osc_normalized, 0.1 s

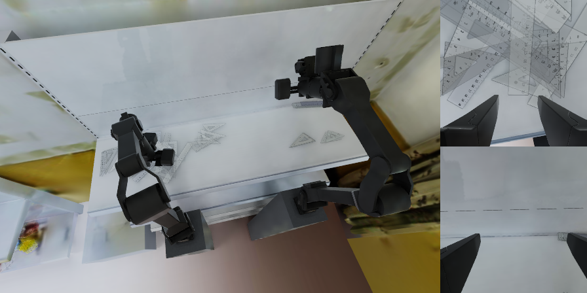R 362 -239 279, 78 -1 -63, -2 -100 0, 86. L 257 311 72, -1 0 -100, -24 -97 1, 37. Camera -85 118 754, 47 -10 -87, -21 -98 0

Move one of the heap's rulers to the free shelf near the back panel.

[0.000, 0.000, 0.000, 0.000, 0.000, 0.000, -0.99, -0.002, -0.009, -0.056, 0.015, 0.072, -0.015, 0.13]
